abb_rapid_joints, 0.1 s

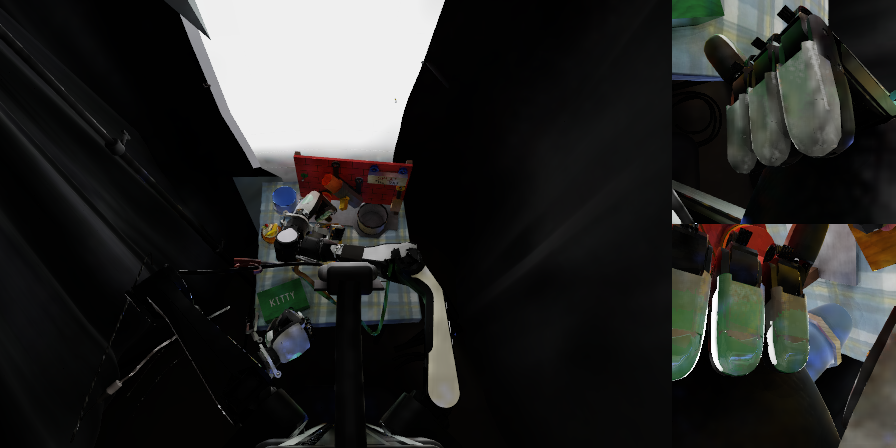R joints -10 -120 88 -71 -82 -17, 470 45 114, 1 -16 -99, -100 -2 -1, 41, tips 49 111 70, 59 52 81, 27 85 -5, 45 78 -12, 57 81 -32. L joints 101 -60 20 9 -81 165, 203 154 65, 43 0 -90, 31 -94 14, 40, tips 36 -107 74, 40 -43 81, 18 -76 6, 34 -76 -8, 48 -75 -21. Camera -30 3 1076, 47 2 -88, 1 -100 -1
T_ROB_R: MoveAbsJ [-9.9,-120.4,88.5,-71.4,-81.6,-17.3], vmax, fine, tool0;
T_ROB_R: g_MoveTo 41.4;
T_ROB_R: Set_thumb [48.7,111.5,69.9];
T_ROB_R: Set_index [59.2,51.8,81.3];
T_ROB_R: Set_middle [27.1,84.9,-4.5];
T_ROB_R: Set_ring [45.1,78.2,-12.1];
T_ROB_R: Set_little [56.7,80.5,-31.7];
T_ROB_L: MoveAbsJ [100.9,-60.0,20.4,8.7,-81.5,164.9], vmax, fine, tool0;
T_ROB_L: g_MoveTo 40.4;
T_ROB_L: Set_thumb [36.3,-106.7,73.9];
T_ROB_L: Set_index [40.0,-43.3,81.0];
T_ROB_L: Set_middle [18.5,-76.1,5.6];
T_ROB_L: Set_ring [33.6,-75.6,-7.9];
T_ROB_L: Set_little [48.4,-75.3,-21.1];

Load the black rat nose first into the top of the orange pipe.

T_ROB_R: MoveAbsJ [-10.6,-120.0,88.3,-71.6,-81.1,-16.9], vmax, fine, tool0;
T_ROB_R: g_MoveTo 47.1;
T_ROB_R: Set_thumb [48.7,111.2,69.8];
T_ROB_R: Set_index [59.2,52.1,81.2];
T_ROB_L: g_MoveTo 46.4;
T_ROB_L: Set_thumb [36.4,-106.0,73.8];
T_ROB_L: Set_index [40.1,-44.0,80.9];
T_ROB_L: Set_middle [18.4,-76.0,5.5];
